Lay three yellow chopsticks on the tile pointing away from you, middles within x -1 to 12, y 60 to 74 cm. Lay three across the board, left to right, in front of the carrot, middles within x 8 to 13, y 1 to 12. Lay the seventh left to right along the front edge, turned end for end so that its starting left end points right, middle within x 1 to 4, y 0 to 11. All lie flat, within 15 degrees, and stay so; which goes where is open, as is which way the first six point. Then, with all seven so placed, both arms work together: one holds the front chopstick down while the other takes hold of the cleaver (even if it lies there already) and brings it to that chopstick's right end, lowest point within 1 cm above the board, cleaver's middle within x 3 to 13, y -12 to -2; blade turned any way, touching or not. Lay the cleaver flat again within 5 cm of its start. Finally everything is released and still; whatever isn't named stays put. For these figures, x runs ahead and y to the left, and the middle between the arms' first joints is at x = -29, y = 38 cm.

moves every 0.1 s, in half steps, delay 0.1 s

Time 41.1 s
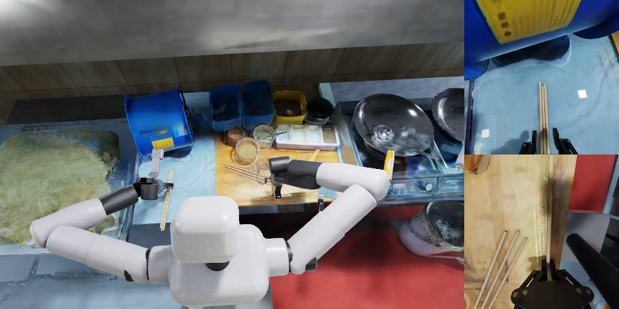C560 R541794366500600494511494401005e594685332 L420791382502590544600499497029e363702305

R500510500
R502508499
R502508501
R502508501
R502510499
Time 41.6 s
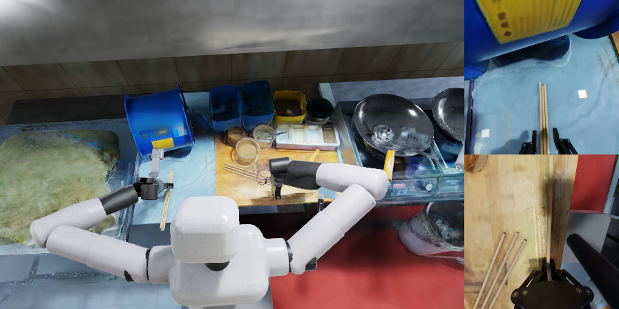C560 R541796366500600494510494401005e594686333 L420791382502590544600499497029e363702305

R501510498
R500510500
R504508501
R506506500
R506506500
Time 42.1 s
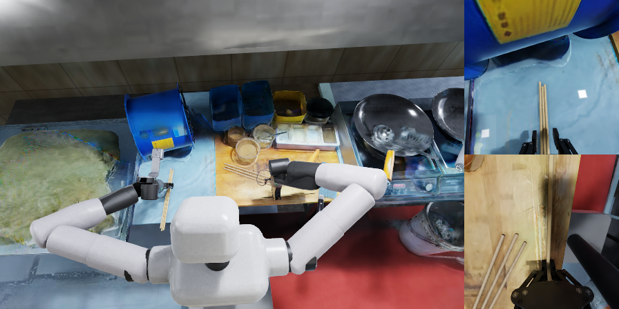C560 R541798366500600494510494401005e593687333 L420791382502590544600499497029e363702305

R504506499
R504504499
R502502499
hold
hold
R502498501500502500514
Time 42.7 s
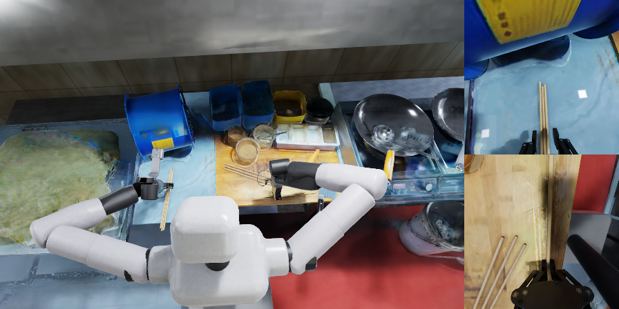C560 R542798366500600494510494401005e594687333 L420791382502590544600499497029e363702305

R502496501500502500511
R502486501500500500508
R501478498
R497474505501514498500
R495474513501530498500
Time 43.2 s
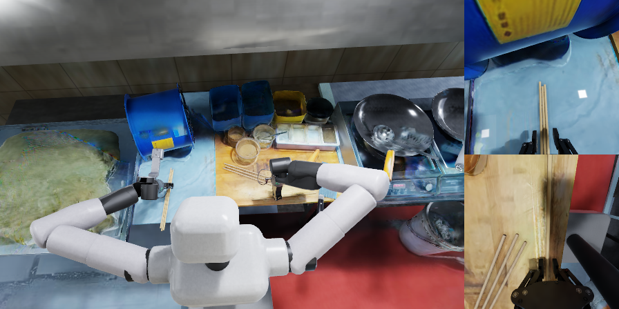C560 R542795366500600494508494401015e594686332 L420791382502590544600499497029e363702305

R494482515502524501500
R494494515502526499500
R494500515501536498500
R492502516499540498505
R492502516499538498505
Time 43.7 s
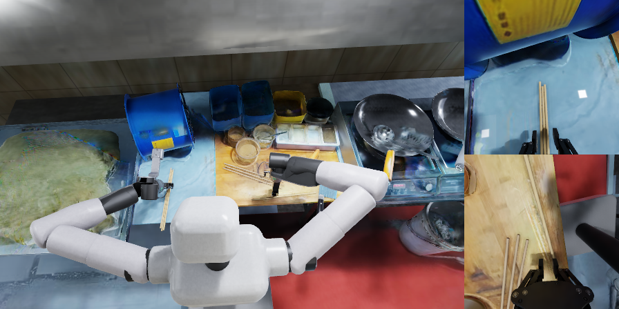C560 R540792370500600495480495402016e594688333 L420791382502590544600499497029e363702305

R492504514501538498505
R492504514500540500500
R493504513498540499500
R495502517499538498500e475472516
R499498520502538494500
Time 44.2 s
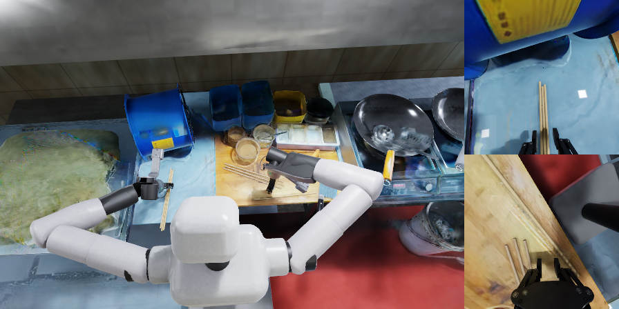C560 R537793373498600494446494416021e593692336 L420791382502590544600499497029e363702305

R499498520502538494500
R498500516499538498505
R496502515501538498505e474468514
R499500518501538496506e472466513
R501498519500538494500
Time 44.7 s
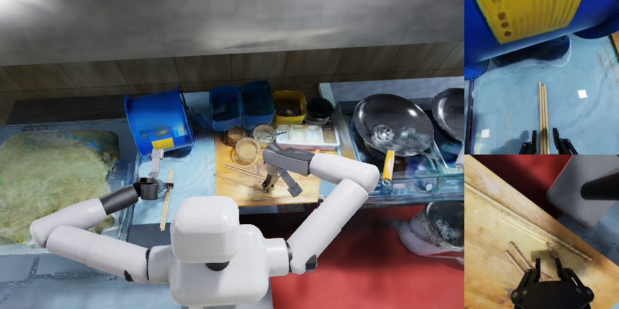C560 R535793377498600493420495440026e589687339 L420791382502590544600499497029e363702305

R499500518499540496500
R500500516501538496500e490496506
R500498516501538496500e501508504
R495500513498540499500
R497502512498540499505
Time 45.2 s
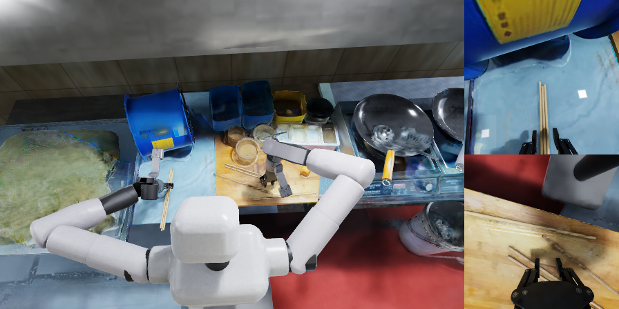C560 R534792381498600493404496472028e585684341 L420791382502590544600499497029e363702305

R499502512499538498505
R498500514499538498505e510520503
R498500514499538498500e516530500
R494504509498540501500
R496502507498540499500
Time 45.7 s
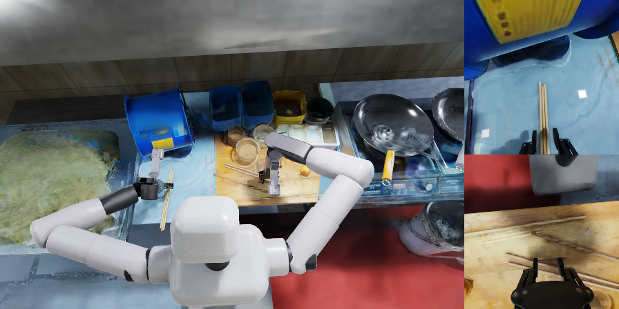C560 R533792384497600492400497508034e585686341 L420791382502590544600499497029e363702305

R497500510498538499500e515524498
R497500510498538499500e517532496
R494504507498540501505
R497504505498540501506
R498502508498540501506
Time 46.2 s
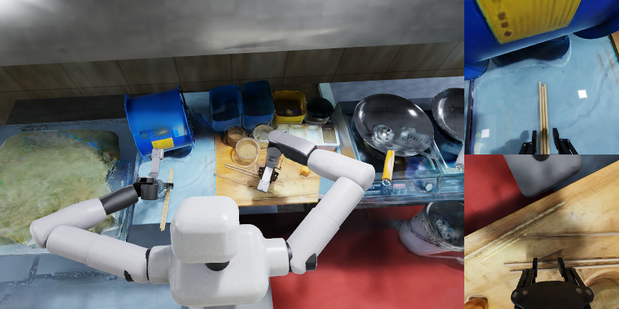C560 R531792387494600493411498545038e587690341 L420791382502590544600499497029e363702305

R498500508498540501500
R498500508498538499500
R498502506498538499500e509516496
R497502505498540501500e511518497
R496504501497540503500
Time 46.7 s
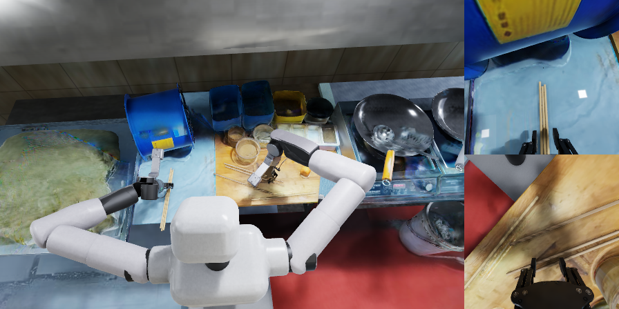C560 R531792389492599494430499572041e588691340 L420791382502590544600499497029e363702305

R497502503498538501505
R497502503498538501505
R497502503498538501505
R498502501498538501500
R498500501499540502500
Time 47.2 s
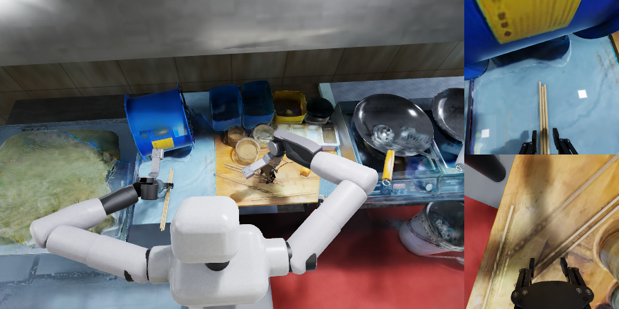C560 R531792390488599495460500592046e590693339 L420791382502590544600499497029e363702305

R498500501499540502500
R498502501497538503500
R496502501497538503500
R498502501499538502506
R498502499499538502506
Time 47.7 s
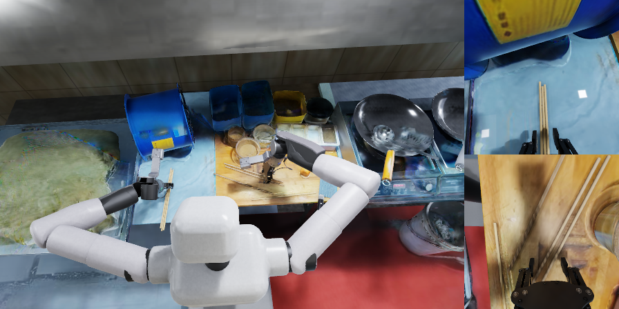C560 R531792391485599499495500600048e593695337 L420791382502590544600499497029e363702305

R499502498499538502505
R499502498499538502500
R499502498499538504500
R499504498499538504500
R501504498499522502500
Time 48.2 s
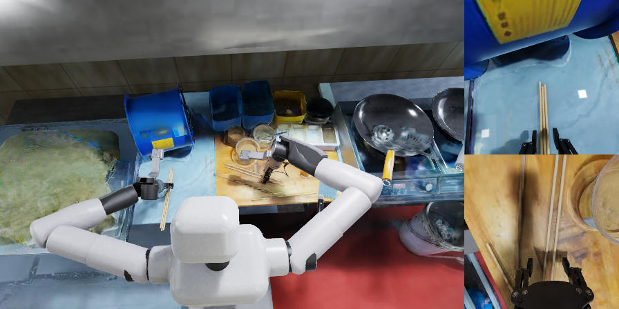C560 R531792392484599505531500595053e595699335 L420791382502590544600499497029e363702305

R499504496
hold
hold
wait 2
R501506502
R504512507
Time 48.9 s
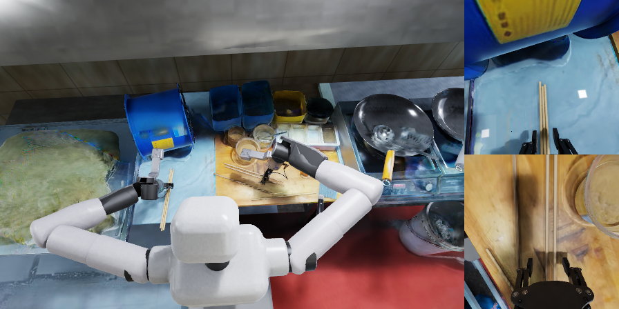C560 R531793391484599505536501593053e596701334 L420791382502590544600499497029e363702305

R506514510
R506516508
R503516505
R502516501e492492508
R500512500e492488508
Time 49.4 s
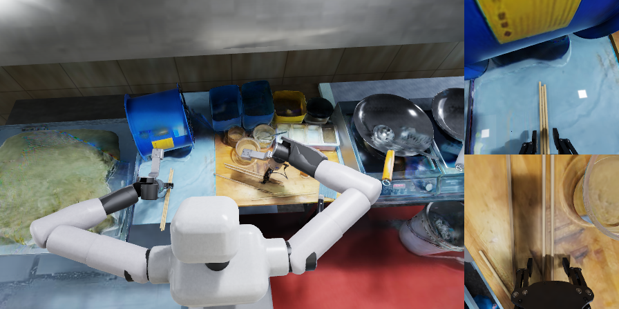C560 R531796393483598505536501593053e596702335 L420791382502590544600499497029e363702305

R503506503
R501502504501498498494
R501502504500500500494
R501502504500500500488
R501502502500500500488
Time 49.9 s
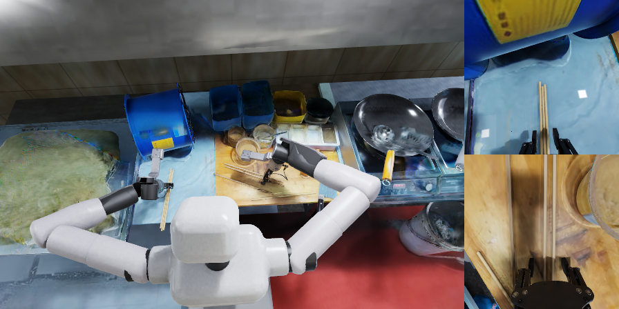C560 R532797393484599505536501593047e595700336 L420791382502590544600499497029e363702305

R500506500500500500488
R500508500500500500488
R500506500500500500488
R502506501501500498488
R503504503501500498488
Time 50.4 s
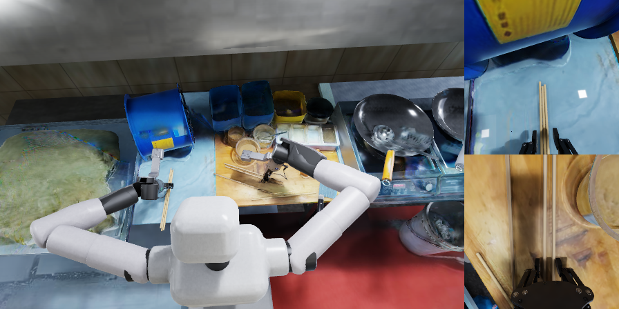C560 R531798393483598505536501593025e595701336 L420791382502590544600499497029e363702305

R504504501501500498488
R502502501500500500489
R502502501500500500491
R502502501500500500493
R502502501500500500494
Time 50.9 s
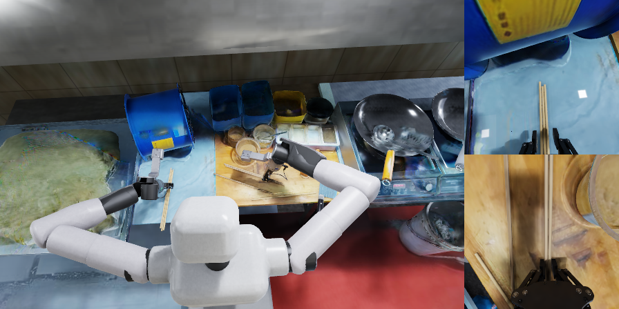C560 R531798393484599505536501593011e595701336 L420791382502590544600499497029e363702305

R502502501500500500495e497492503
R500502500500500500495e495492503
R502492501501500498504
R502482501
R500474500
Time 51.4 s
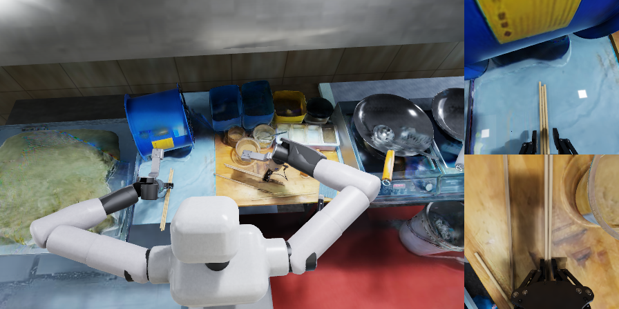C560 R532797393484599505536501593011e594699336 L420791382502590544600499497029e363702305

R499474502
R499484502
R499492502
hold
hold
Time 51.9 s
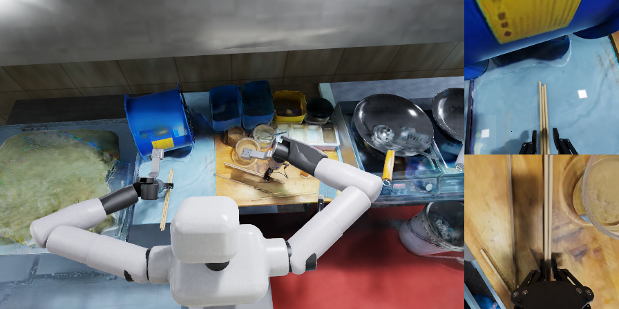C560 R532794393484599505536501593011e595698335 L420791382502590544600499497029e363702305

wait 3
R511500499500496500500
R523500498500492500500
R519500499
R520500501500498500500
R525500500499494502500
R520502501
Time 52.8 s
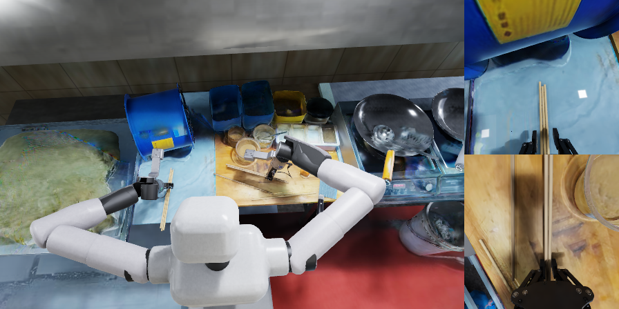C560 R536794392483599504530501595011e597697333 L420791382502590544600499497029e363702305

R522500502500498500500
R527500499500494500500
R523500500
R520500501501498498500
R525500500500494500500
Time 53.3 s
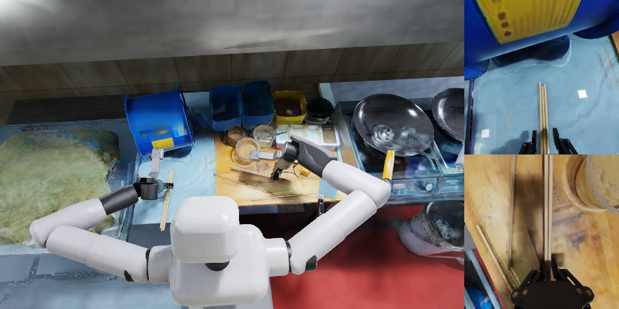C560 R541794392483599504527501596011e598696331 L420791382502590544600499497029e363702305

R520502501
R522502502500498500500
R525500498501494498500e512514485
R521500499e512516487
R517502498499498502500
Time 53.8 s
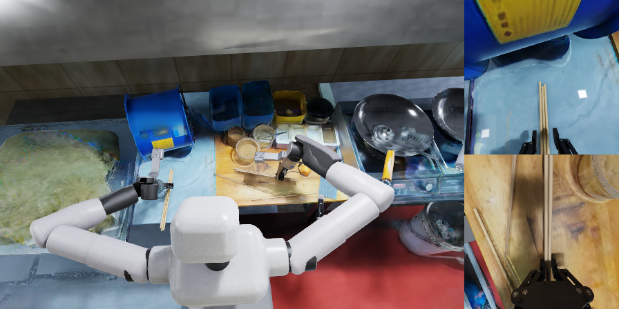C560 R546793392484599503522501598011e600697328 L420791382502590544600499497029e363702305

R525504498499494502500
R521502499
R521500499500498500500
R525500498500494500500
R520502501
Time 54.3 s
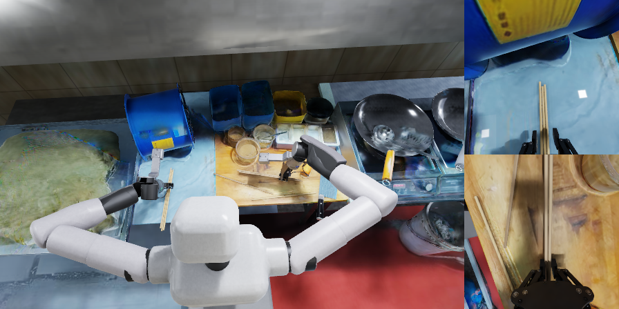C560 R551794391483599502517501598011e602698325 L420791382502590544600499497029e363702305

R522502502500498500500
R527500499500494500500
R521500499e509514490
R520502501500496500500e507514489
R523506498500494500500
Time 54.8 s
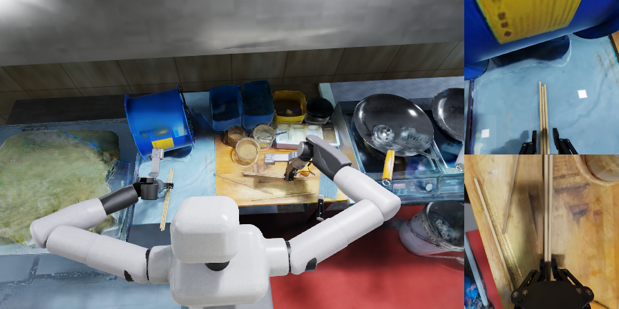C560 R556793391483599502513501599011e604699323 L420791382502590544600499497029e363702305

R521506497
R521506497498498499500
R525506498500494500500
R521504499
R519504499500498500500
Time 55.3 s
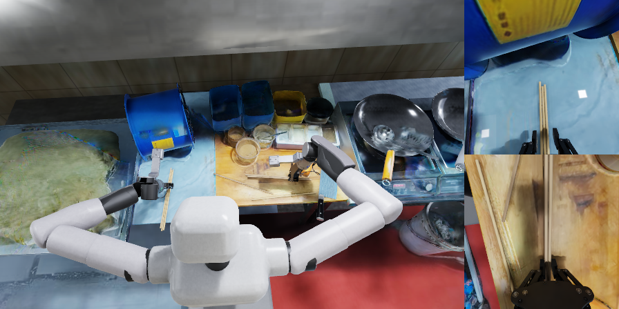C560 R561795390483599501508501600011e605700321 L420791382502590544600499497029e363702305

R523506500500496500500
R523506500
R513510499
R504512499
R502516499
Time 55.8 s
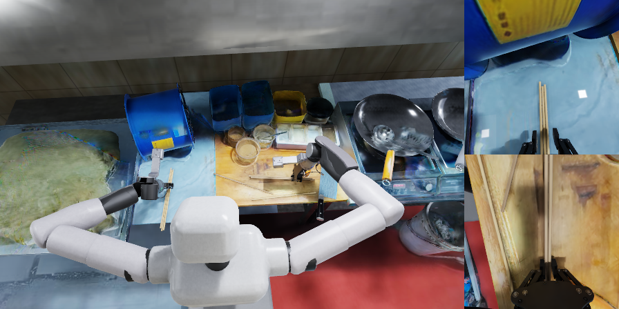C560 R564796390483599501506500600011e606701320 L420791382502590544600499497029e363702305

R502516499
R501510498
R500506500
R500502500498498499514
R500498500498498499513
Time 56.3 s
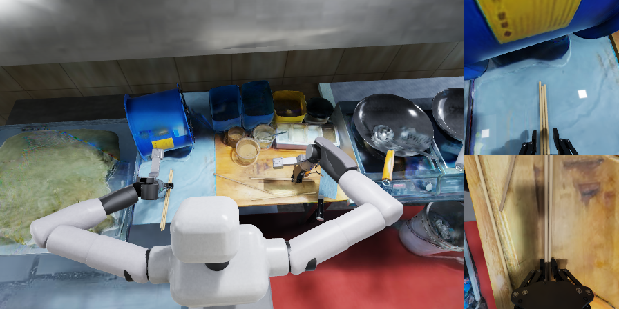C560 R564798390483599500506501600012e606701320 L420791382502590544600499497029e363702305

R500490500500500500509
R501482502
R502478501
R499476502
R499476502
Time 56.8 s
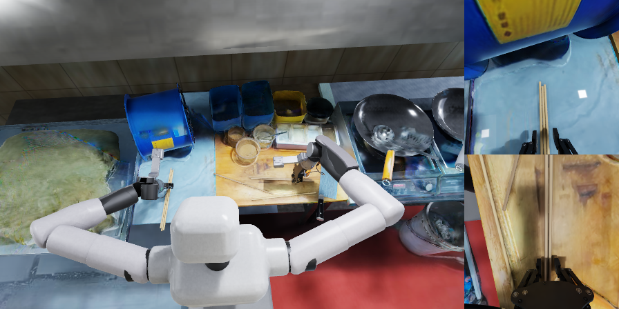C560 R565794390483599500506501600023e606700319 L420791382502590544600499497029e363702305

R499474502
R499484502
R499494502
hold
hold
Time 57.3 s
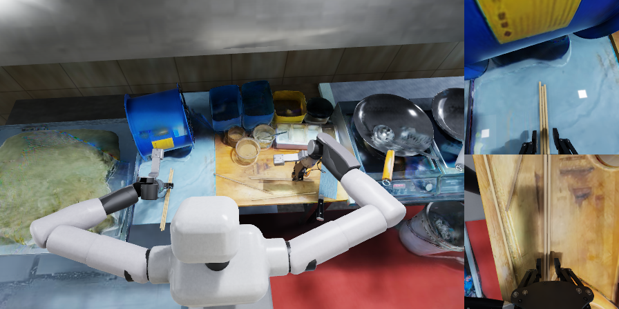C560 R564790390483599500506501600023e606700319 L420791382502590544600499497029e363702305

R491500502e499500504
R468498510503504505500e496498509
R437496519507510512500e492496516
R413496523509514515500e488494524
R399496521507516512500e484494531
R391496513505518512500e478494538
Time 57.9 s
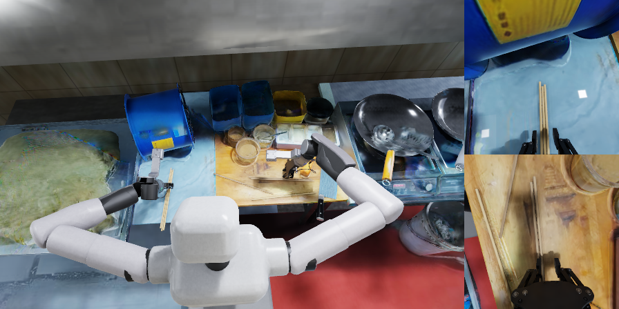C560 R551789395475597507516496599023e604699322 L420791382502590544600499497029e363702305

R390500500502518509500e475494539
R401506485497518503500e475496541
R412512471494516498500e473498541
R429516457491514494500e474498537
R443518448490510489500e473498534
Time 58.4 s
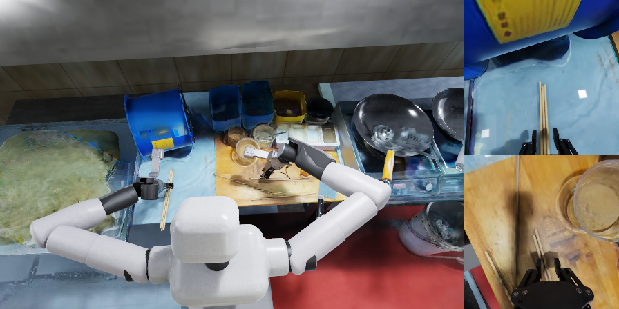C560 R528789393474596512534498594023e599698331 L420791382502590544600499497029e363702305

R456518445491506487500e475500531
R468516446491502487500e479500526
R481512456492500490500e483502518
R489508472495498495500e491502512
R495504488e495500505
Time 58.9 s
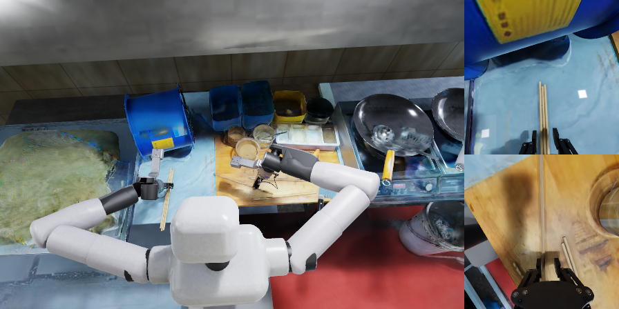C560 R520793381483598506539501592023e594697337 L420791382502590544600499497029e363702305

R499502498
hold
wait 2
R501510498
R501516498500498500500
R502520499
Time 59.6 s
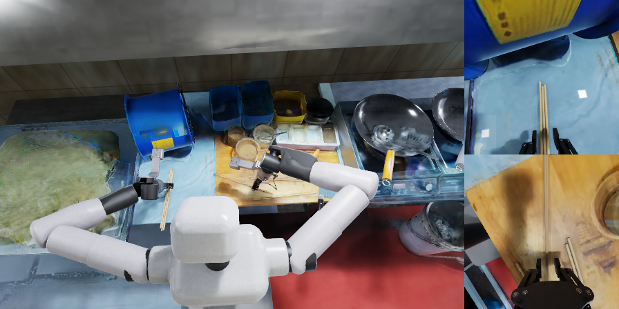C560 R519794381483598506538501593023e593697337 L420791382502590544600499497029e363702305

R502514499e490484508
R502512499e487480509
R503510505
R501508502
R502506501
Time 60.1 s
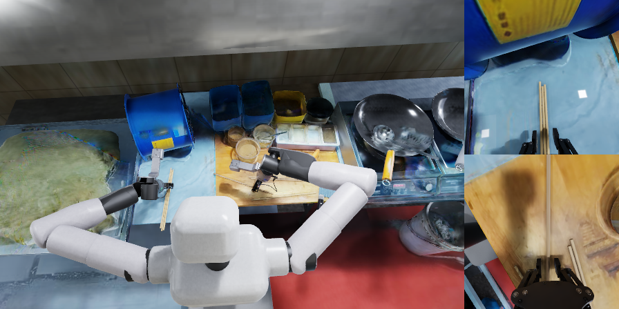C560 R519797380484598505537501593023e592696338 L420791382502590544600499497029e363702305

R502508501
R502510501500498500494
R502512501501498498494e492494506
R501508498498500499489e493494504
R502504501500500500490
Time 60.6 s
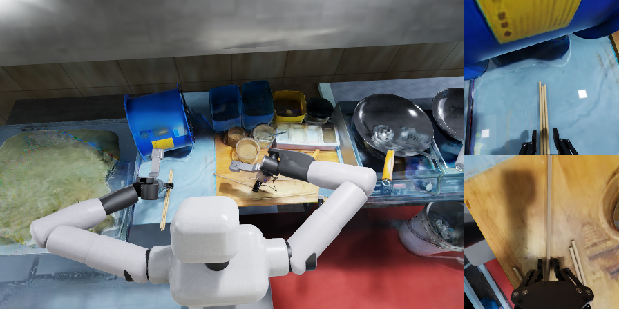C560 R519798380484599505536501593016e591695339 L420791382502590544600499497029e363702305

R503502503501500498492
R501502502501500498494
R501500502500500500495
hold
hold
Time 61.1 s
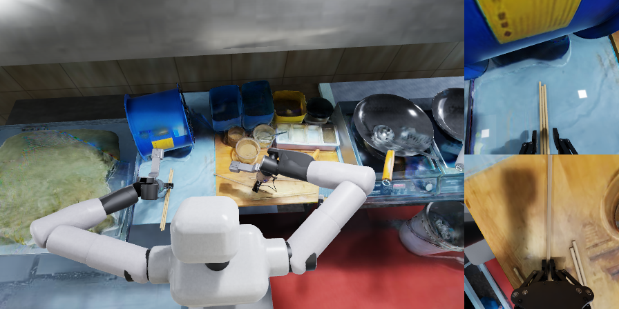C560 R519799380484599505536501593005e591695339 L420791382502590544600499497029e363702305

hold
R501492502500502500504
R500482500
R500476500
R498476499
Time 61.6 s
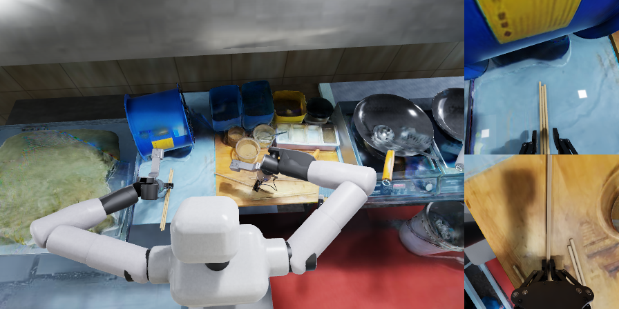C560 R520797380484599505537501593005e591694339 L420791382502590544600499497029e363702305

R498484499
R498494499
hold
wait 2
R511500499500498500500
R523500500500496500500
